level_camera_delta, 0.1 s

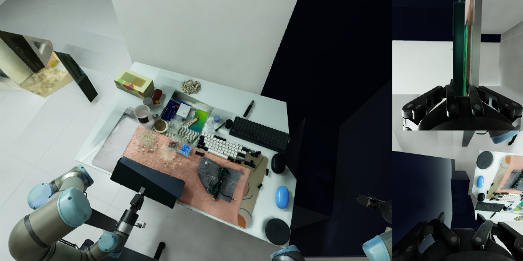R 619 866 179, 19 88 44, -94 4 33, 88. L -274 1268 314, 38 0 93, 0 100 0, 33. Camera 1307, 0 88 47, 100 0 0

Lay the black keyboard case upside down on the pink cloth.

L500504500500500500467
